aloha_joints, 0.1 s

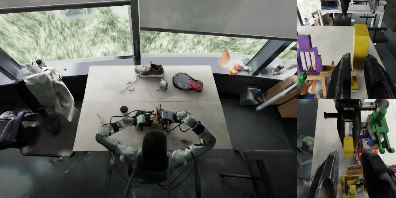R joints -93 -79 57 -19 74 39 54, 231 -33 238, -4 78 -62, 100 5 1, 28. L joints -78 79 -93 -18 -75 -26 -36, 230 9 189, 5 -99 -12, -100 -5 -1, 14. Camera -92 37 1154, 46 1 -89, 7 -100 2
[-1.354, 1.373, -1.631, -0.314, -1.312, -0.462, -0.624, 0.18, -1.627, -1.372, 0.992, -0.335, 1.294, 0.684, 0.935, 0.34]

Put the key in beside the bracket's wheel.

[-1.353, 1.373, -1.629, -0.313, -1.312, -0.462, -0.624, 0.00, -1.603, -1.366, 0.992, -0.354, 1.305, 0.665, 0.897, 0.35]
